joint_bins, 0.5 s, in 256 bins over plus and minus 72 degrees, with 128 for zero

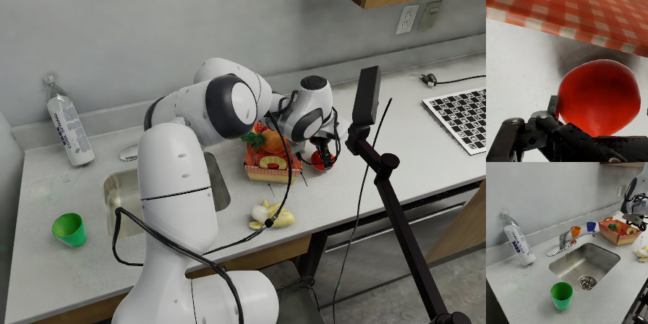R joints -8 48 -43 -103 37 148 35, 447 -538 32, 1 -27 -96, 97 -23 8, 88. Camera -202 0 881, 63 -24 -73, -36 -93 0

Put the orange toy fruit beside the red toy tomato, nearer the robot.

133 121 121 126 123 122 130 255
